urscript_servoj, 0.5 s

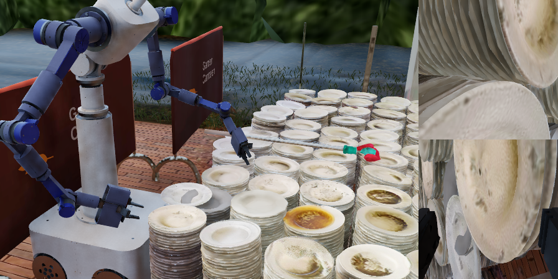R joints -52 40 21 -78 46 -38 69, 216 -322 549, 67 61 -43, -25 -35 -90, 40. L joints 37 90 -93 -66 -51 42 0, 473 358 541, 61 -50 -61, 24 -62 75, 82. Camera 995 -1688 1411, -32 88 -34, 94 34 0
servoj([-0.9139, 0.7047, 0.3578, -1.3564, 0.7953, -0.6714, 1.2098]) # right
rq_move(132) # right
servoj([0.6402, 1.5653, -1.6263, -1.1549, -0.8890, 0.7416, 0.0055]) # left
rq_move(1) # left

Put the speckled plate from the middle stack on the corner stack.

rq_move(131) # right
servoj([0.4901, 1.5575, -1.6847, -0.9168, -1.1992, 0.7946, 0.0774]) # left
